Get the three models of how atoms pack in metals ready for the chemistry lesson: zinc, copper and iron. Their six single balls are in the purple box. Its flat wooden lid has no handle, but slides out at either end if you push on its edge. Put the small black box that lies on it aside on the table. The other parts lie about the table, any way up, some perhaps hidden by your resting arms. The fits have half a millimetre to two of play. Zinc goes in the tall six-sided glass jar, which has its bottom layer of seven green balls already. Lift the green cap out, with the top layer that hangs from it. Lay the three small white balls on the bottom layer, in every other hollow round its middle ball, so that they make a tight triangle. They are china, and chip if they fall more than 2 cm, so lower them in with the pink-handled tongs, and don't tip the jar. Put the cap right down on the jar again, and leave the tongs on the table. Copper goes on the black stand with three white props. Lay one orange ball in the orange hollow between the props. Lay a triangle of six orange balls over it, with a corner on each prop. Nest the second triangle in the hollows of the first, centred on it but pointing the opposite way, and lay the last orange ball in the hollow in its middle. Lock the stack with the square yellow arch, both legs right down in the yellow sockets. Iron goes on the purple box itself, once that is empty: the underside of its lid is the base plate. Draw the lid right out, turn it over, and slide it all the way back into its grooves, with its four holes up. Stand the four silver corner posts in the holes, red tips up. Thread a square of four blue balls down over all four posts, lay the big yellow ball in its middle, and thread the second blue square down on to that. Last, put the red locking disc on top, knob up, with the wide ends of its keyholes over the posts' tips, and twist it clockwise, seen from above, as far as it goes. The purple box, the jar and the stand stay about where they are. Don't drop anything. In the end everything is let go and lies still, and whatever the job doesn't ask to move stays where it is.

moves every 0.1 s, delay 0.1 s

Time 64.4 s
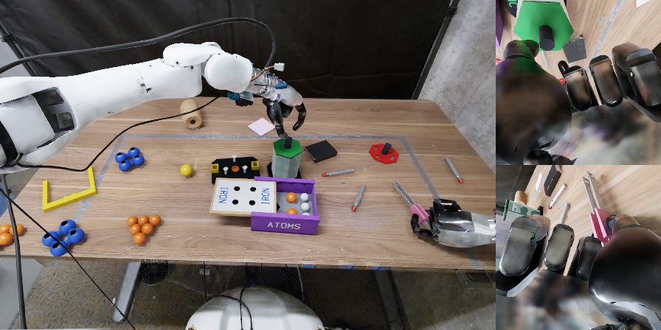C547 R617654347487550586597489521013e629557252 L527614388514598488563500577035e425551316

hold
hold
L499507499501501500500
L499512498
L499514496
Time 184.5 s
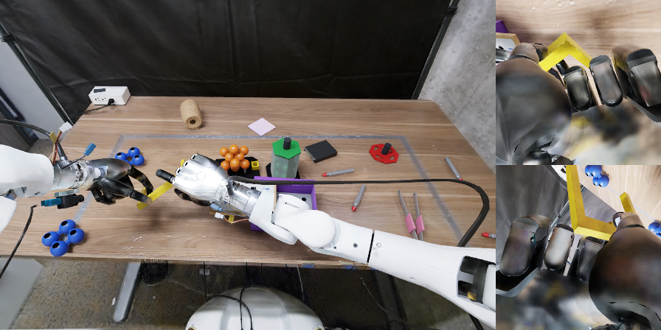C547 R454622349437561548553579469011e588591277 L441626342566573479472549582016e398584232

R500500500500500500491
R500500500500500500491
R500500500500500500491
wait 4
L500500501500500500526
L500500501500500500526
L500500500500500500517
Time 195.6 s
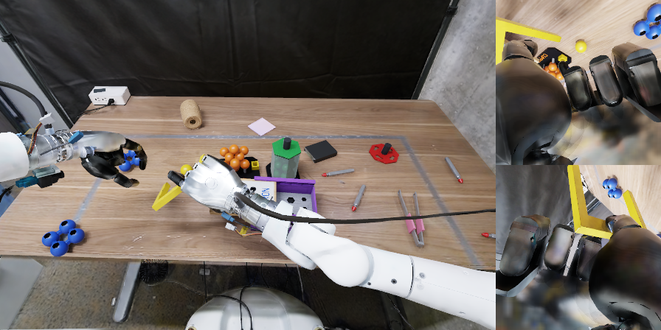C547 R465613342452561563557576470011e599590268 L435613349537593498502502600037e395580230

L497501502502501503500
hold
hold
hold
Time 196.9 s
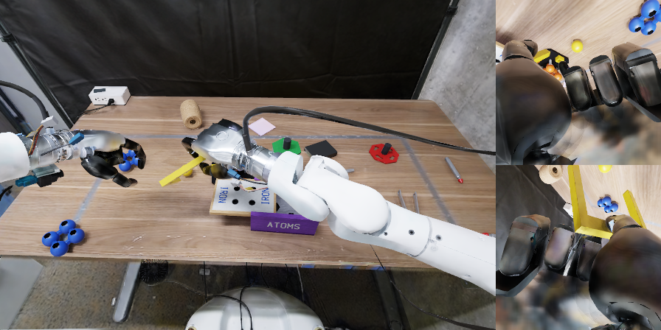C547 R473605354458583538549555433011e601585276 L434614350534594499503500600037e395580230

R517495532485507501492
R518498533484507500492
R517499533484507501492
R517500534485507501492
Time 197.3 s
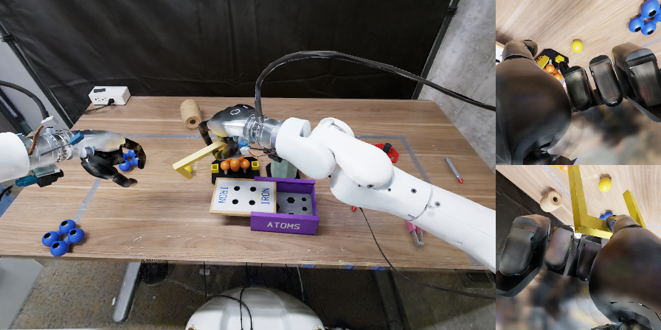C547 R480606365460589519542537417011e599582282 L434614350534594499503500600037e395580230

R518502533484508500492
R518503532484508500492
R516503532484507501492
R517504532484507501492
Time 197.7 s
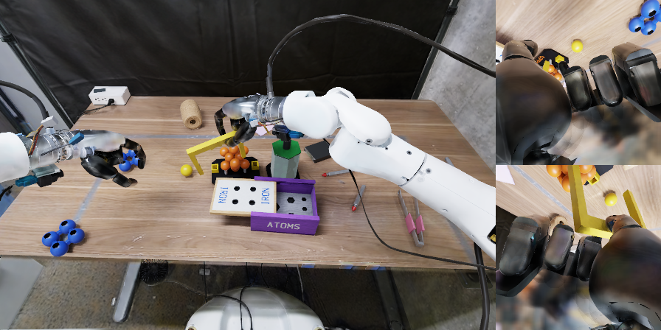C547 R486608376460592501534516407011e595580289 L434614350534594499503500600037e395580230

R518506533486509502492
R517507533488510503492
R515510528493512504492
R512510523498513505492
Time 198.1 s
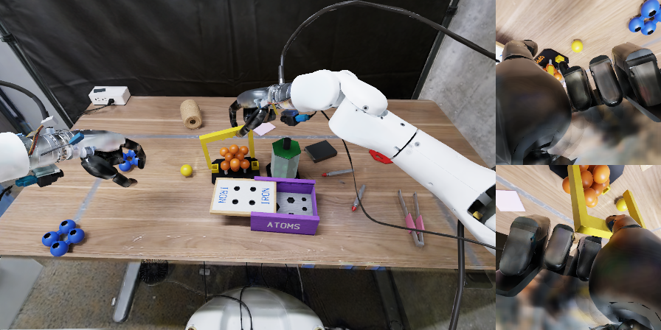C547 R494612389455589493518502402011e591579293 L434614350534594499503500600037e395580230

R508511514499511505492
R504515505499507503492
R502514501499503502492
R500513499499501501492
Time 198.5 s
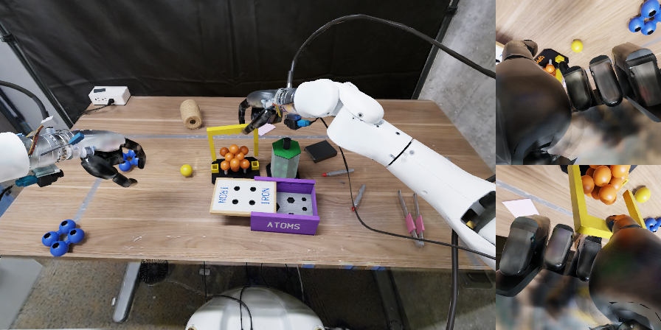C547 R495616392451587497510502400011e590581291 L434614350534594499503500600037e395580230

R500511500
R499509500500501501492
R499509500
R500510499499502500492
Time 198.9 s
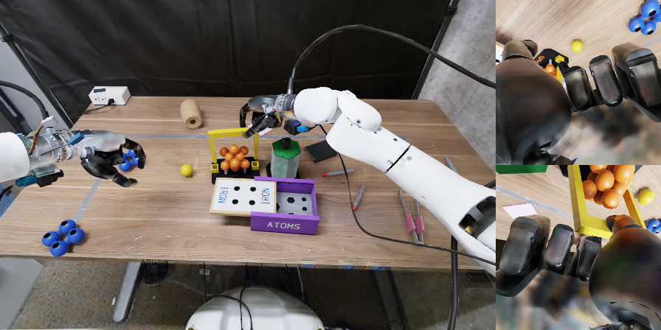C547 R496619392450586498508502400011e590582290 L434614350534594499503500600037e395580230

R500509500
R498506498
R498504498
R499502499
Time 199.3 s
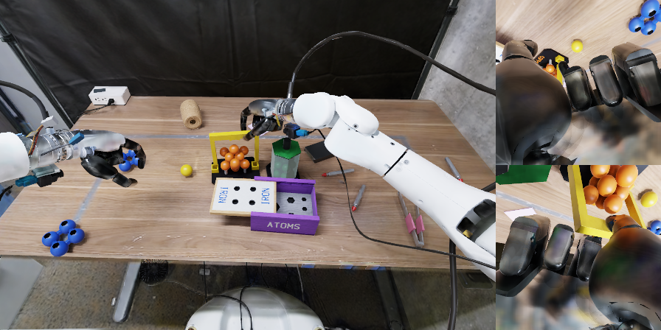C547 R496621393450587498506501400011e589583289 L434614350534594499503500600037e395580230

R499501499
R499501499
R499501499
R499501499
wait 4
R499501500500500501492
R498501499499500502492
R499504499
R501505500
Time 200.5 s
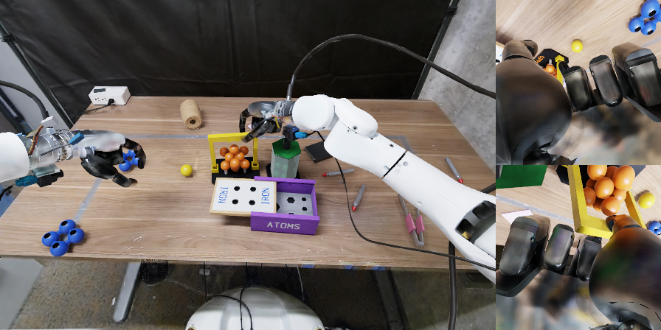C547 R495622392449586497507501400011e589584289 L434614350534594499503500600037e395580230

R501506500
R500507500
R500505501
R500506500
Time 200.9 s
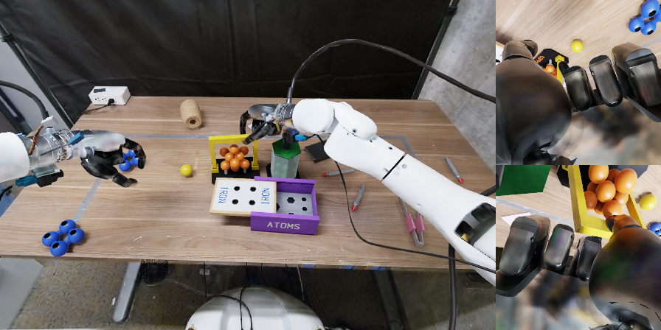C547 R495624392449586497507501400011e589584289 L434614350534594499503500600037e395580230

R500507500
R500506499
R500506499
R499507500
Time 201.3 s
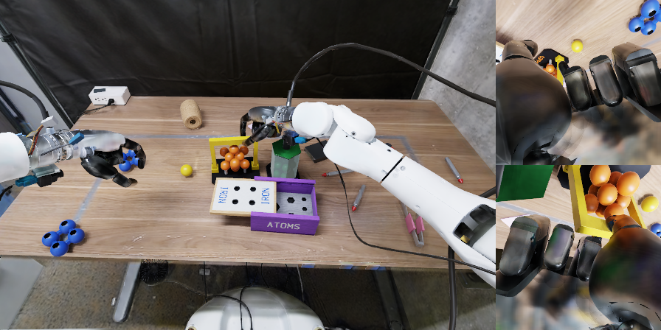C547 R495626392449586497506501400011e588584288 L434614350534594499503500600037e395580230

R499507500
R500504500
hold
hold
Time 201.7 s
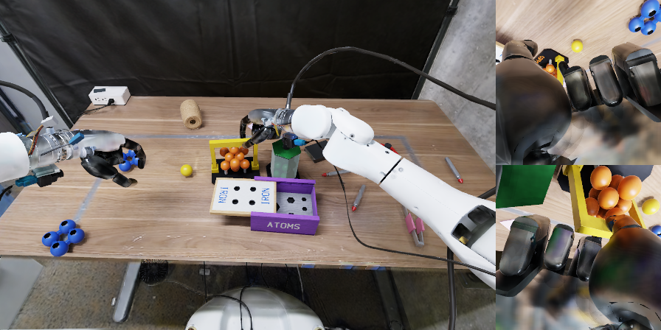C547 R495628392449586497507501400011e588585288 L434614350534594499503500600037e395580230

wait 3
R500500500500500500520
R500500500500500499520
R500500500500500499513
hold
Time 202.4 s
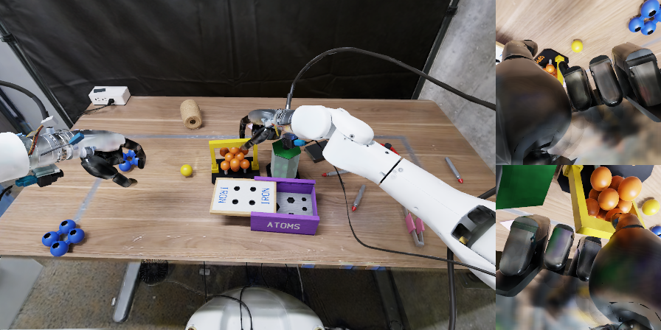C547 R495628392449586497507500400025e588585288 L434614350534594499503500600037e395580230

R499498500
hold
hold
hold
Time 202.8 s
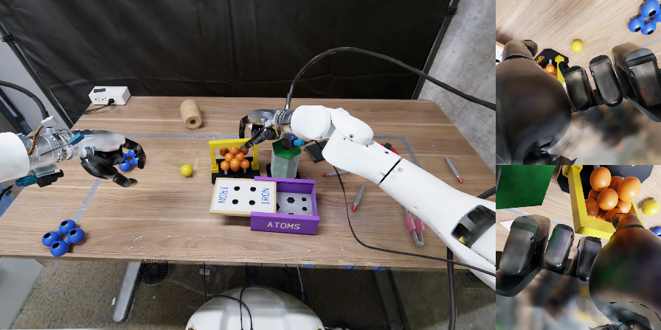C547 R495628392449586497507500400025e588584288 L434614350534594499503500600037e395580231

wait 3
R501494498 L512508503
R501489495 L524517506
R501486494 L534521506
R502490496 L526513504
R506486493500502500500 L525512504
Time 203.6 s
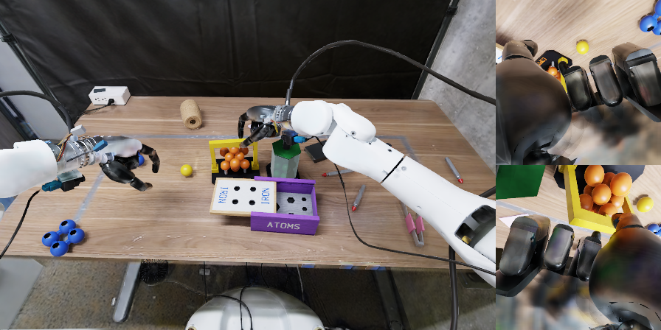C547 R494623390449586497507501400025e590584288 L443621351534594498503500600037e397583232

R510480489500504500500 L527516507
R511475488500505501500 L534520507
R507483490500503501500 L526513505
R518490494500505500500 L525513505
